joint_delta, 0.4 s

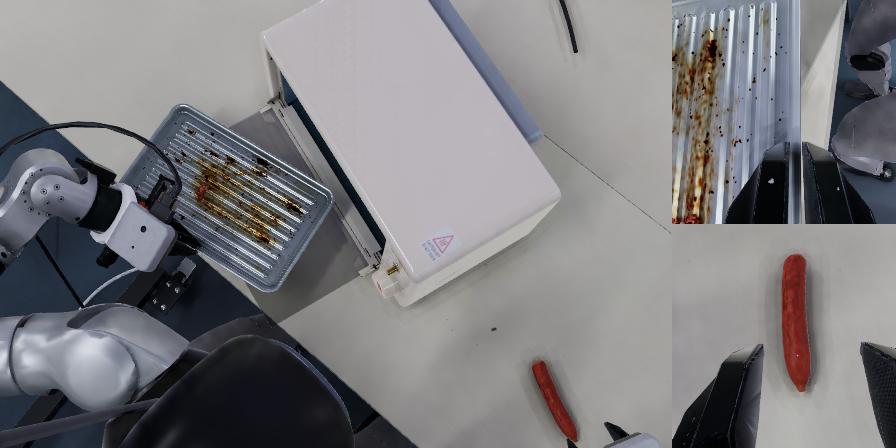R joints -4 -67 -11 2 24 10 73, 249 -234 73, 35 67 -65, 91 -41 6, 40. L joints 58 51 47 -30 -23 -21 -70, 106 213 88, 34 -61 -72, -94 -18 -28, 5. Camera 69 -39 919, 19 18 -97, 69 -73 0

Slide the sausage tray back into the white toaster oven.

R500500500500500500500501 L470536482492493501501495
